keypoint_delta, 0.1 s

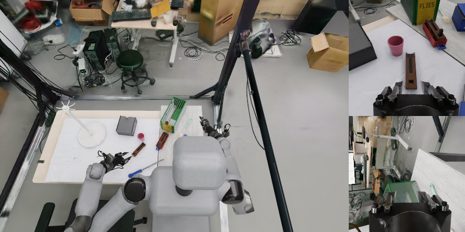R 174 1207 611, -35 45 82, 18 89 -41, 45. L -330 1293 376, 44 72 54, 77 0 -63, 37. Camera 1365, -1 88 47, 100 1 0

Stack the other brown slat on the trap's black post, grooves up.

R500500500500504498499496502 L501504501509501494492501508
